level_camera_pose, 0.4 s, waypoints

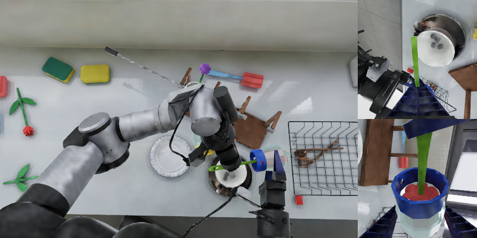R 287 833 112, 6 17 98, -4 -98 18, 76. L 176 835 86, 38 83 -42, -15 50 86, 0. Camera 1002, 0 96 27, 100 0 0
R572708278506517598496402518076 L544709272538583458485550586000

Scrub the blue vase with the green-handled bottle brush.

R572708278506517598496402517035 L538709270538583459486549586000
